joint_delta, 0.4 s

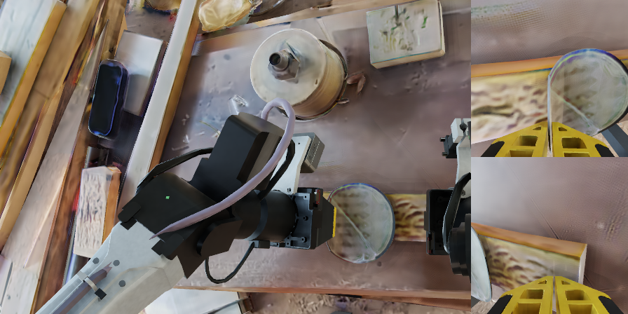R joints 7 98 53 -38 -24 8, 290 -122 35, 7 43 -90, 3 -90 -43, 0. L joints -28 104 67 -48 18 -29, 276 24 51, -6 -30 -95, 0 -95 30, 1. Camera 295 -201 713, 8 47 -88, 4 -88 -46

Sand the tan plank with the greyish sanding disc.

R504525482499536501500 L619448453477492614499
